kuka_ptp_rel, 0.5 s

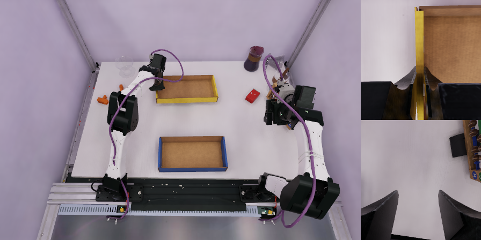R joints -15 64 58 -46 -14 -17, 278 -344 175, 64 10 -76, 13 -99 -2, 58. L joints -18 134 115 -41 -15 -18, 530 175 49, 55 9 -83, 7 -100 -6, 8. Camera -179 25 966, 49 2 -87, 1 -100 -2

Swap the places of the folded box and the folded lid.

R: PTP_REL {A1 -9.09, A2 10.69, A3 7.85, A4 0.11, A5 -8.90, A6 -9.44}
R: GRIP(58.9)
L: PTP_REL {A1 -0.19, A2 1.01, A3 -2.57, A4 3.41, A5 -0.64, A6 0.45}
L: GRIP(0.0)
